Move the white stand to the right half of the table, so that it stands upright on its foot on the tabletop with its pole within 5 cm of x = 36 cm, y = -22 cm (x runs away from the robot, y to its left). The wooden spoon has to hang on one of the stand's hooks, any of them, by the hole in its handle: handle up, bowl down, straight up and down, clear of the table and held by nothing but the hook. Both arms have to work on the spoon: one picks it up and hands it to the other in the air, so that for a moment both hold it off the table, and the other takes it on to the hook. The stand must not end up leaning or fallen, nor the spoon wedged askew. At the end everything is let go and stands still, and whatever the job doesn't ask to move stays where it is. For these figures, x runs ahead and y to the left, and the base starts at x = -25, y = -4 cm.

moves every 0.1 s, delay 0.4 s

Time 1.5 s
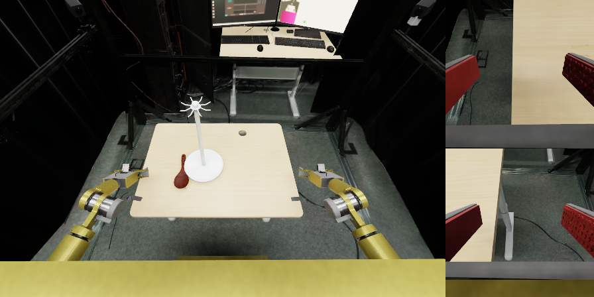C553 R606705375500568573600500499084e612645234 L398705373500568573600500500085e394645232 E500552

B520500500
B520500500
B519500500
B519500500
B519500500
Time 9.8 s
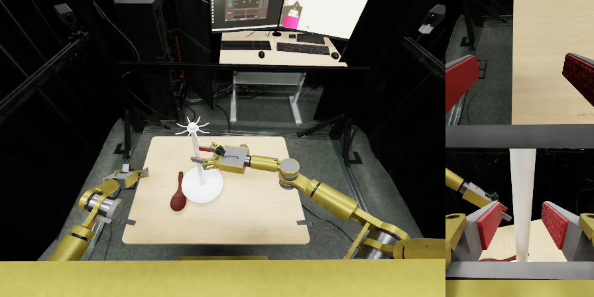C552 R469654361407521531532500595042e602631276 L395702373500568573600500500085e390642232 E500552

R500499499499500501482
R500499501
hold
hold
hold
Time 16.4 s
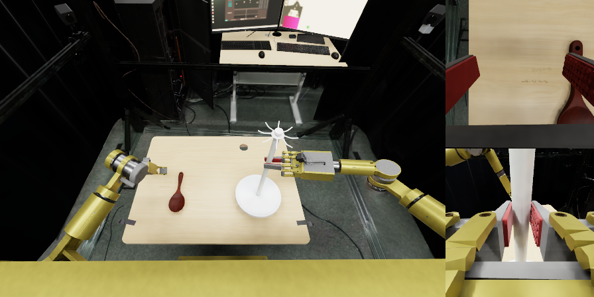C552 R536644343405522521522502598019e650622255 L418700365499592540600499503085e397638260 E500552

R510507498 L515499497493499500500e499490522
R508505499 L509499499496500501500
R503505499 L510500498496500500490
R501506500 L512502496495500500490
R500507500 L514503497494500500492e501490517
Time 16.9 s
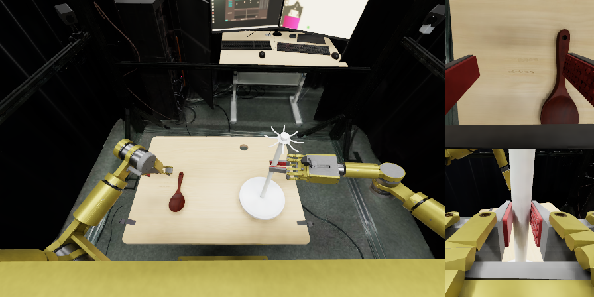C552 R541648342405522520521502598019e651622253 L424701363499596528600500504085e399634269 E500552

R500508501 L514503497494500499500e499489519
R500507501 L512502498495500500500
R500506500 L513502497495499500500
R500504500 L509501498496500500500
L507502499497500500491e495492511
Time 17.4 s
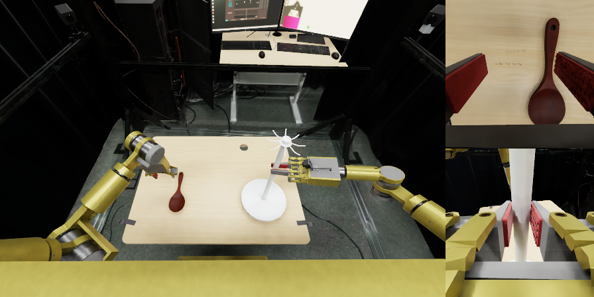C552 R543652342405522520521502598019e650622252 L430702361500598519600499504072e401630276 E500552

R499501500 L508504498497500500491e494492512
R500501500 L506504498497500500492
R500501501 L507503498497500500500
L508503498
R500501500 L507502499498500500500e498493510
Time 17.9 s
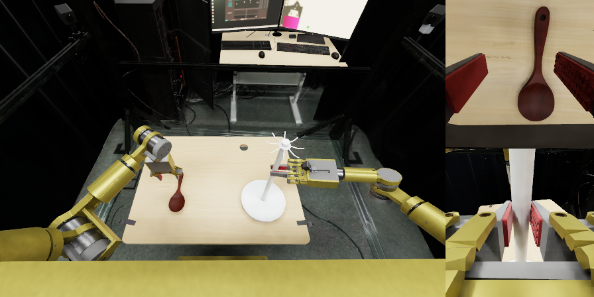C552 R542654341405522520521501598019e649623252 L435704359500599511600500505063e403626282 E500552

L506503498497500500500e495491511
R500501500 L503502500
L503502500499500500500
L504502499498500500500
R500501500 L504501499
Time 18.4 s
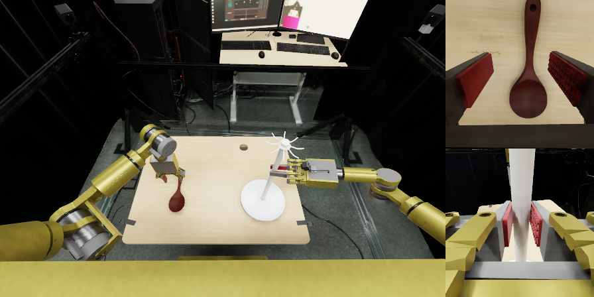C552 R542654342405522520521500598019e649624252 L439705358500600506600500505061e403623286 E500552

L504501499499500500500e495493508
L503501499e493493509
R500500500501499500534 L499501501499500501496
R500501500501500500534 L502502500
R500500501500500500531 L502501500
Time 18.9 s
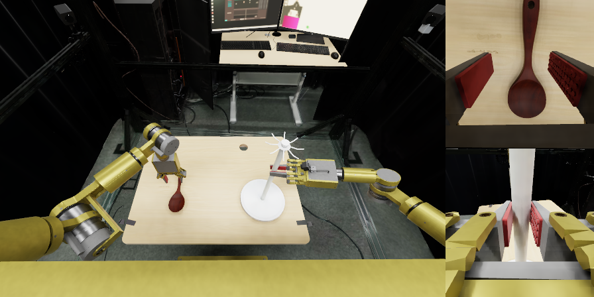C552 R542654341404522520520500598019e649624252 L441706358500600504600500505061e404621289 E500552

R500500500500499500512 L503501499499500500500
L502501499e496495506
L502501499e494495506
L500501500499500500500
L502501500
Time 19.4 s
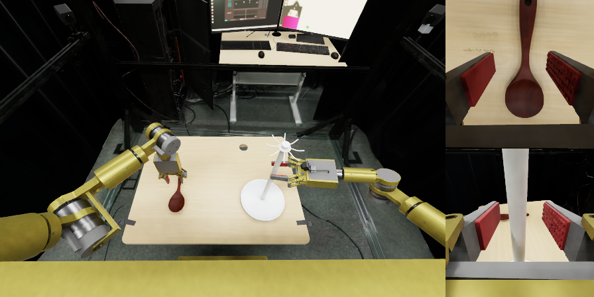C552 R542654342404522520520500598050e648624252 L441707357499600502600501505057e402619291 E500552

L503501500
L503501499
L502501499
L502502499499500500500e497494506
Le497493507
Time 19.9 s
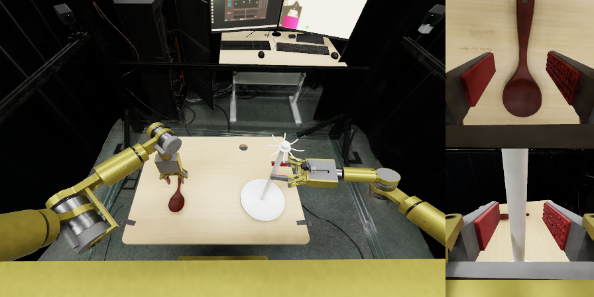C552 R542654342404522520520500598050e648624252 L442708357499600500600501506057e402617293 E500552

L499499501
hold
hold
hold
hold
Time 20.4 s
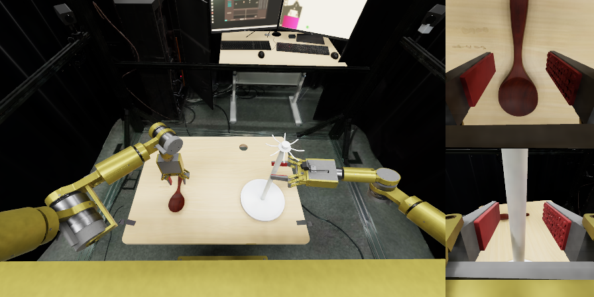C552 R542654342404522520520500598050e649624252 L444708357500600499600500506057e401615295 E500552

R506500499 L499504500
R512500497 L499508501
R514501497500501500505 L499509500500501500484
R514501497500501500505 L499509499500501500484
R514500497500500500505 L499509500500500500489
R514500497 L499509500e498496504
R514501497 L499509499e497496504
R511501498 L497507500500501501500
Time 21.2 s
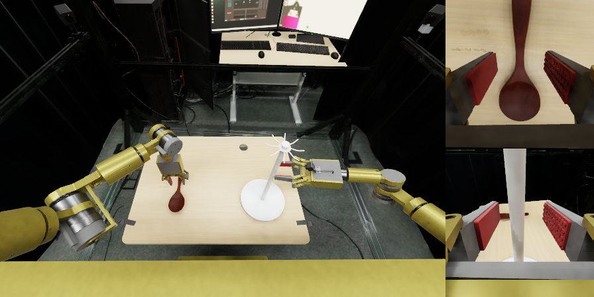C552 R547654341404521520521500598052e650623251 L443711357500600500600500506037e401615295 E500552

R509498495 L499505500500501500496
R509495491500499501500 L500505500
R509495489500498502500 L500506500
R509495490 L500506500
R509495491500498501500 L500506499
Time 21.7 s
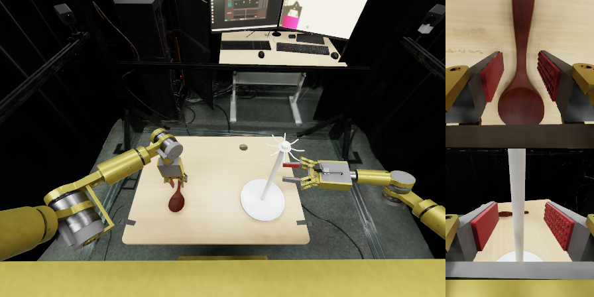C552 R553654339404521520520500598053e653621248 L443715357500600500600500505039e401615295 E500552

R507496491 L500505499
R503495492500499502500 L500503500
R499493489500498503500 L500502500e500496504
R497492488500497502500
R497492489500498502500 L499501501
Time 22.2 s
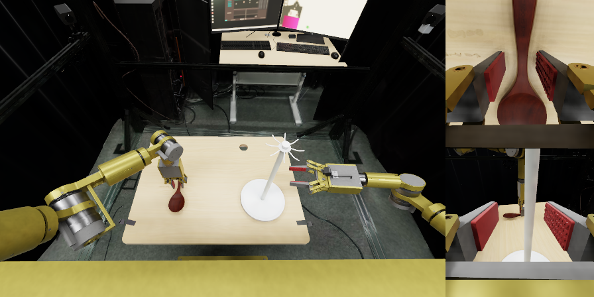C552 R557651334403519517517500599053e655620246 L442718357500600500600500505035e401615295 E500552

R497492489500498502500 L500502500
R497493488500498502500
R498495493
R498495492500498502500 L500501500500500500466
R498493490500497502500 L500501500500500500466
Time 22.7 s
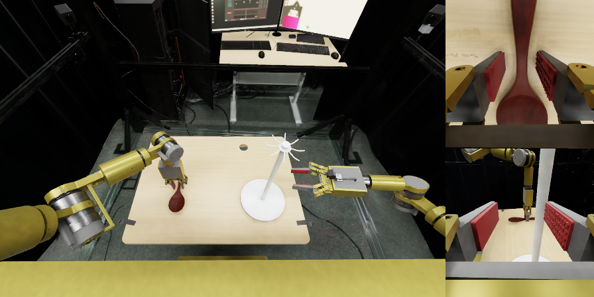C552 R557647329402515513513500599053e655620244 L443719357500600500600500504035e401614296 E500552

R497492489500498502500 L500500499499500500477
R497492489500498502500 L500500500500500500487
R497493489500498503500 L500500500500500500487
R497493489500498503500 L500500500500500500487
R498495492
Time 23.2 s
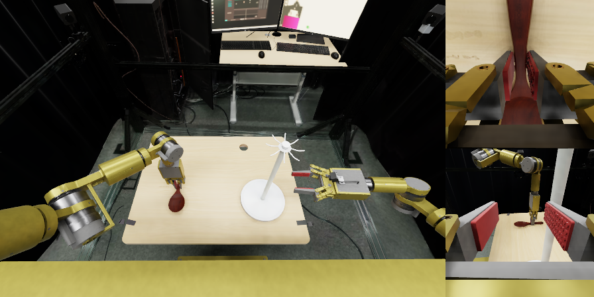C552 R555643324401511509510501600053e656620242 L442719357500600500600500505014e401614296 E500552

R498496493501499501500
R498495493501498501500
R498495493500498501500
R498495493500499501500
R498496494500499502500
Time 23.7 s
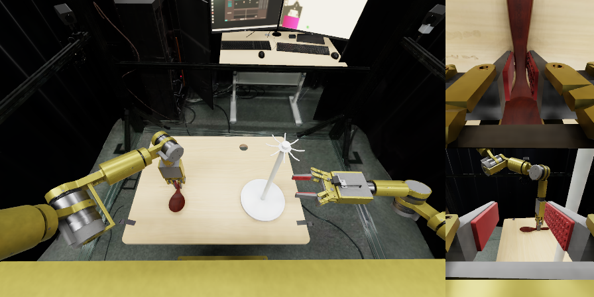C552 R554640318400507506506501600053e656620240 L443719357500600500600500504014e402614296 E500552

R499496494
R499496495500499501500
R499497495
R499497496500499501500
R499498496
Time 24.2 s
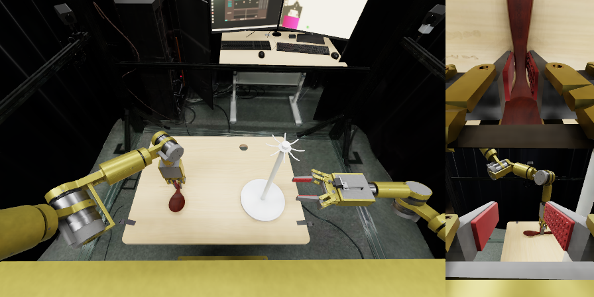C552 R553637315400505503503500600053e656620238 L443719357500600500600500504014e402614296 E500552

R499498497
R499498498500499500500
R499499498
R499499498
R500498498500500501500
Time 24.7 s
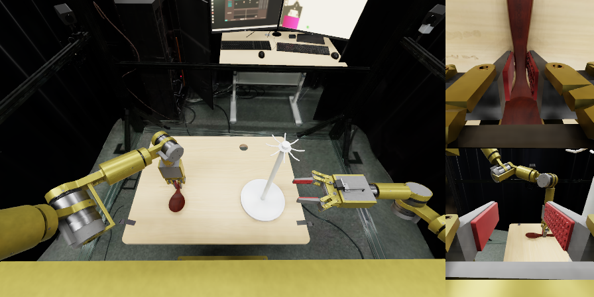C552 R552636312400503502502500600053e656620238 L443719357500600500600500504014e402614296 E500552

R500499498
R499499498
R499499498500499500500
R500499498
R500499498
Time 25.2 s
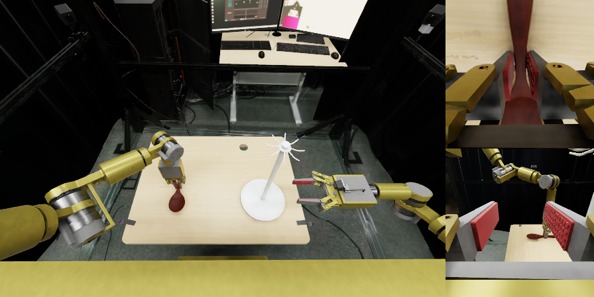C552 R552635311400502501501500600053e656620237 L443719357500600500600500504014e402614296 E500552

R499498498500500501500
R499499498
R500499498
R500499498500499500500
R500499498
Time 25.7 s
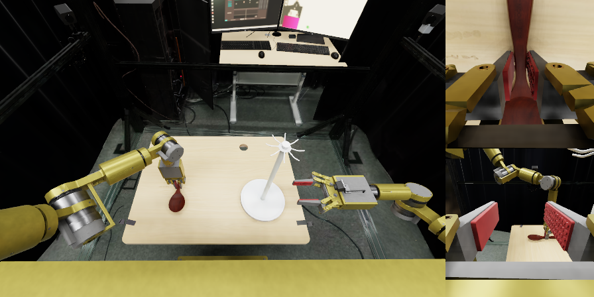C552 R552634310400502500500500600053e656620237 L443719357500600500600500504014e402614296 E500552

hold
hold
hold
hold
L500494500
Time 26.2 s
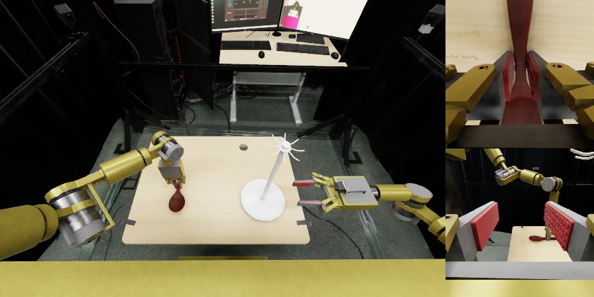C552 R552634309400501500500500600053e656620237 L443719357500600500600500504014e401614296 E500552

L500487500
L502472499501501499490
L504460499
L513459494505505495490
L522460489509509492490
L516477489507507494490
L512490493505505495490e494514485
L511494493504504496490e497513485
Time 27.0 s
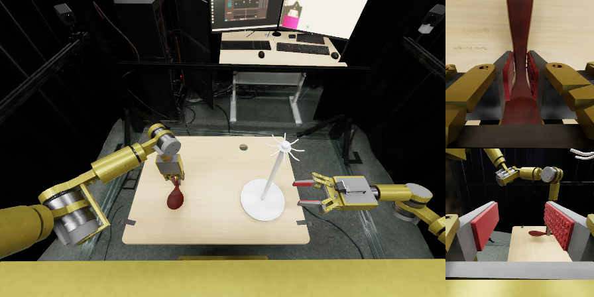C552 R552634309400501500500500600053e656620237 L445706357502600502600498502014e397615295 E500552

L512494493504504496490
L511494494504505496490
L506497495502503497490
L507496495502502497490
L510494495504503496490e499510488
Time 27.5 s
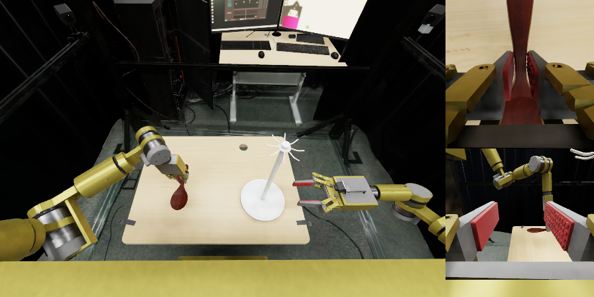C552 R552634309400501500500500600053e656620237 L454695352514598513599487490014e389622288 E500552

L510494494504504496490e499511486
L511495493504504496490
L511494493504504496490
L506496495502503498490
L507496496503503498490
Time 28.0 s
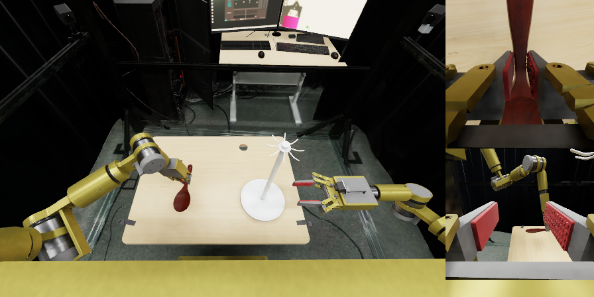C552 R552634309400501500500500600053e656620237 L458693350521596517597482483014e387625283 E500552

L510494495504504496490e500508487
L511494493504504496490e500510485
L512494494504504496490
L511494493504504496490
L506497495502502497490
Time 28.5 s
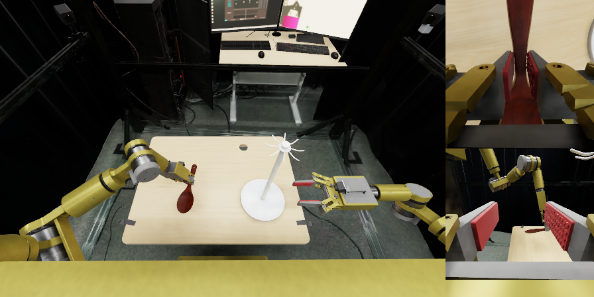C552 R552634309400501500500500600053e656620237 L463690347528594522594478475014e385628279 E500552

L507497496502503497490
L509494495504504497490
L510494494504504496490e501508485
L511494493504504496490e502509484
L511494493504504496490
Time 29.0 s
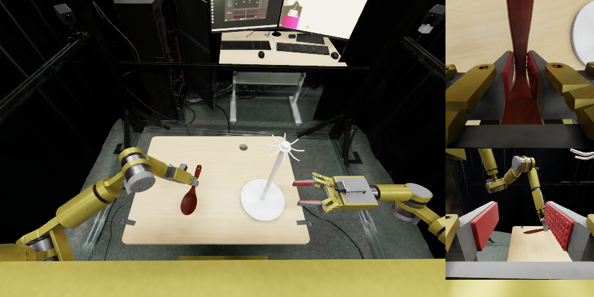C552 R552634309400501500500500600053e656620237 L468687345536589526590473467014e384632272 E500552

L507496495503503497490
L506496496503503497490
L509494495503504497490
L511494493504504497490e502506487
L511494494504504496490e502507485
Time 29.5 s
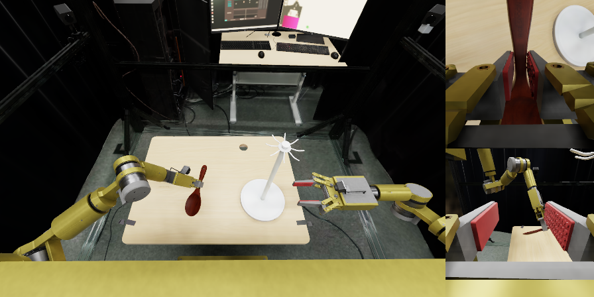C552 R552634309400501500500500600053e656620237 L474683342544585530586470459014e383635266 E500552

L512494493503504495490
L507496496502502497490
L506497495503502498490
L509494494504504497490
L511494493504504496490
